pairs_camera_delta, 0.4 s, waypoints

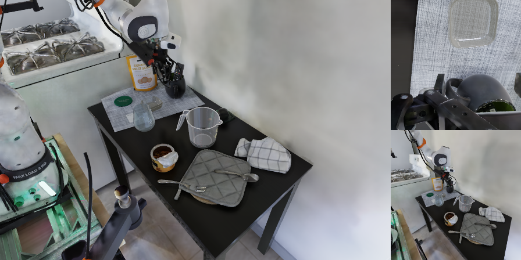R -155 -228 1065, -6 63 78, -61 -64 47, 74. Camera 691, -1 -75 -66

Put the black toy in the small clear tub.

position x=+159 y=+33 z=-62 rotation rx=-4.5 ry=+3.6 rz=-3.6 grip=-1
